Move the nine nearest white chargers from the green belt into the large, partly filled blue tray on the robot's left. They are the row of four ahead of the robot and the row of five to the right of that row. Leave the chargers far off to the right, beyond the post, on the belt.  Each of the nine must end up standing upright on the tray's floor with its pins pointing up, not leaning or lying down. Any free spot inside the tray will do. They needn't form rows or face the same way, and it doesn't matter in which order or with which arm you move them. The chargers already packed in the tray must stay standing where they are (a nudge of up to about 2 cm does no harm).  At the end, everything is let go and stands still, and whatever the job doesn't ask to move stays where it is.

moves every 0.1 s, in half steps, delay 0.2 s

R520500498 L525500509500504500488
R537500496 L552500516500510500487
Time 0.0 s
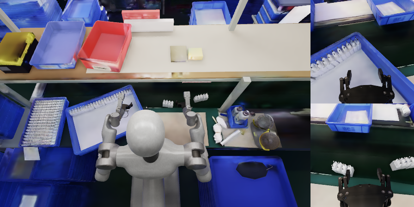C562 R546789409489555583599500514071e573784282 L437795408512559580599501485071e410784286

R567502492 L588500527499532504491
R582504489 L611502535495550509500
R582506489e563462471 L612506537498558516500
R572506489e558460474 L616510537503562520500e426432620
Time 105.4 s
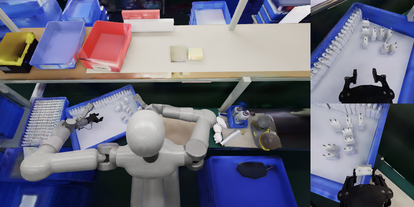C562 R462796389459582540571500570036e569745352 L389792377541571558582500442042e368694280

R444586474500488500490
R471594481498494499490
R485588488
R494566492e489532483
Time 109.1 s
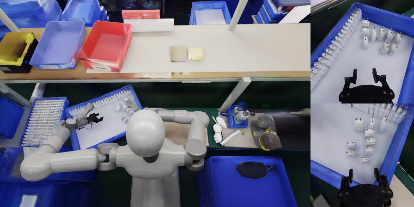C562 R452794378455582535563501578056e561750352 L389792377541571558582500442042e368694280

hold
hold
hold
hold
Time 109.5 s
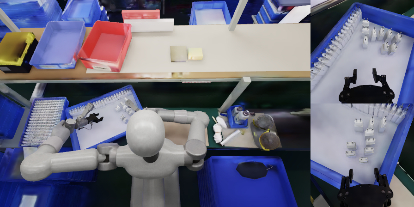C562 R452794378455582535563501578056e561750352 L389792377541571558582500442042e368694280

hold
hold
hold
hold
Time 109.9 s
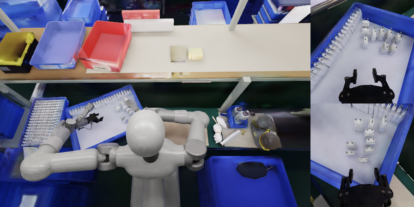C562 R452794378455582535563501578056e561750352 L389792377541571558582500442042e368694280

done
